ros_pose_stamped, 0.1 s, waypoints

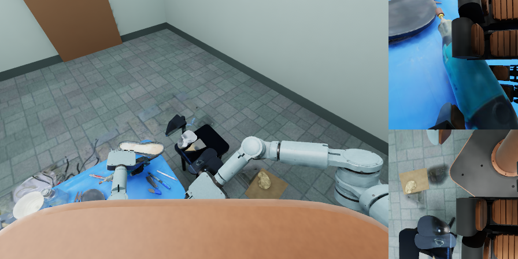R 219 -78 149, 26 -52 -82, 8 -83 55, 109, tips -76 -54 120, -108 -177 112, -83 -189 108, -14 -81 61, 6 -92 53. L 406 308 60, -35 17 -92, 78 60 -18, 51, tips -71 75 107, -83 141 115, -57 145 113, -12 83 61, 8 92 52. Base. Camera 60 1 814, 62 0 -79, 0 -100 0
right_pose: {position: {x: 0.2188, y: -0.0783, z: 0.1494}, orientation: {x: 0.950, y: 0.077, z: 0.113, w: 0.280}}
right_gripper: {position: 0.1087}
right_thumb: {thumb_x: -0.0764, thumb_y: -0.0542, thumb_z: 0.1200}
right_index: {index_x: -0.1083, index_y: -0.1773, index_z: 0.1117}
right_middle: {middle_x: -0.0833, middle_y: -0.1886, middle_z: 0.1083}
right_ring: {ring_x: -0.0141, ring_y: -0.0814, ring_z: 0.0611}
right_little: {little_x: 0.0055, little_y: -0.0918, little_z: 0.0531}
left_pose: {position: {x: 0.4065, y: 0.3084, z: 0.0604}, orientation: {x: -0.448, y: -0.872, z: 0.005, w: 0.195}}
left_gripper: {position: 0.0510}
left_thumb: {thumb_x: -0.0712, thumb_y: 0.0747, thumb_z: 0.1068}
left_index: {index_x: -0.0832, index_y: 0.1413, index_z: 0.1152}
left_middle: {middle_x: -0.0567, middle_y: 0.1452, middle_z: 0.1128}
left_ring: {ring_x: -0.0121, ring_y: 0.0826, ring_z: 0.0614}
left_little: {little_x: 0.0082, little_y: 0.0917, little_z: 0.0522}
base: {forward: 0.0000, left: 0.0000, turn_left: 0.000}

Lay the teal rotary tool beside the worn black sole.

right_pose: {position: {x: 0.2189, y: -0.0785, z: 0.1492}, orientation: {x: 0.950, y: 0.069, z: 0.112, w: 0.283}}
right_gripper: {position: 0.1096}
right_thumb: {thumb_x: -0.0761, thumb_y: -0.0551, thumb_z: 0.1196}
right_index: {index_x: -0.1075, index_y: -0.1759, index_z: 0.1124}
right_middle: {middle_x: -0.0832, middle_y: -0.1885, middle_z: 0.1084}
right_ring: {ring_x: -0.0141, ring_y: -0.0817, ring_z: 0.0617}
right_little: {little_x: 0.0055, little_y: -0.0917, little_z: 0.0528}
left_pose: {position: {x: 0.4105, y: 0.3064, z: 0.0584}, orientation: {x: -0.377, y: -0.906, z: 0.015, w: 0.191}}
left_gripper: {position: 0.0000}
left_thumb: {thumb_x: -0.0724, thumb_y: 0.0748, thumb_z: 0.1071}
left_index: {index_x: -0.0830, index_y: 0.1408, index_z: 0.1152}
left_middle: {middle_x: -0.0564, middle_y: 0.1444, middle_z: 0.1127}
left_ring: {ring_x: -0.0121, ring_y: 0.0825, ring_z: 0.0611}
left_little: {little_x: 0.0082, little_y: 0.0919, little_z: 0.0528}
